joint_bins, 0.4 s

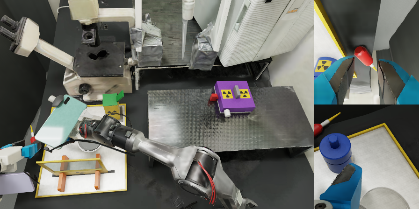R joints 58 119 -103 3 26 130, 362 265 93, 38 60 -70, 84 -54 0, 53. L joints 43 77 -49 -27 46 15, 353 407 35, 56 -5 -83, 9 100 -1, 39. Camera -3 10 856, 50 -12 -86, -14 -99 6

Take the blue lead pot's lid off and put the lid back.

129 128 128 124 128 132 93 133 130 142 106 116 155 69
